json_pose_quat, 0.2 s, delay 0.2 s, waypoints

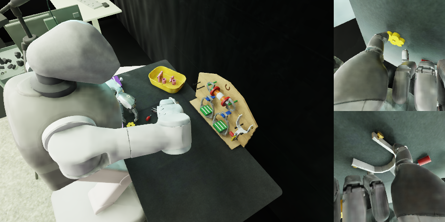R 445 43 17, -1 -1 -100, -84 -55 1, 70, tips -59 -57 202, -58 -142 201, -27 -79 96, -7 -82 91, 12 -87 82. L 238 130 22, -19 -46 -87, 92 -39 0, 47, tips -55 67 197, -54 124 197, -26 79 97, -7 82 92, 11 86 82. Camera 86 -554 926, 32 54 -78, 86 -51 0
{"right": {"position": [0.445, 0.043, 0.017], "rotation": [0.005, 0.880, -0.475, -0.003], "gripper": 0.070, "thumb": [-0.059, -0.057, 0.202], "index": [-0.058, -0.142, 0.201], "middle": [-0.027, -0.079, 0.096], "ring": [-0.007, -0.082, 0.091], "little": [0.012, -0.087, 0.082]}, "left": {"position": [0.238, 0.130, 0.022], "rotation": [0.144, 0.804, 0.535, -0.216], "gripper": 0.047, "thumb": [-0.055, 0.067, 0.197], "index": [-0.054, 0.124, 0.197], "middle": [-0.026, 0.079, 0.097], "ring": [-0.007, 0.082, 0.092], "little": [0.011, 0.086, 0.082]}}

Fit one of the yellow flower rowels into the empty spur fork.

{"right": {"position": [0.445, 0.044, 0.017], "rotation": [0.004, 0.882, -0.471, 0.001], "gripper": 0.027}, "left": {"position": [0.236, 0.127, 0.017], "rotation": [0.145, 0.802, 0.539, -0.215], "gripper": 0.050, "index": [-0.054, 0.123, 0.197]}}
